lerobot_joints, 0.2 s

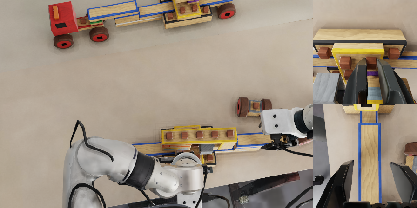R joints -90 -89 117 24 56 -28 70, 248 -250 80, -1 49 -87, 100 -2 -2, 46. L joints -109 16 -98 -23 9 28 -69, 213 -60 63, 30 -5 -95, 6 100 -4, 13. Camera 70 17 929, 31 -3 -95, -10 -100 0
{"right_j1.pos": -90.4, "right_j2.pos": -88.6, "right_j3.pos": 117.0, "right_j4.pos": 24.4, "right_j5.pos": 56.2, "right_j6.pos": -28.1, "right_j7.pos": 69.5, "right_grip.pos": 58, "left_j1.pos": -108.8, "left_j2.pos": 15.6, "left_j3.pos": -97.8, "left_j4.pos": -23.3, "left_j5.pos": 9.1, "left_j6.pos": 27.6, "left_j7.pos": -69.0, "left_grip.pos": 16}

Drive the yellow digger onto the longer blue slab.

{"right_j1.pos": -90.9, "right_j2.pos": -89.0, "right_j3.pos": 116.5, "right_j4.pos": 24.6, "right_j5.pos": 56.9, "right_j6.pos": -28.3, "right_j7.pos": 69.9, "right_grip.pos": 59, "left_j1.pos": -109.1, "left_j2.pos": 15.8, "left_j3.pos": -97.8, "left_j4.pos": -23.5, "left_j5.pos": 9.1, "left_j6.pos": 28.4, "left_j7.pos": -69.3, "left_grip.pos": 0}
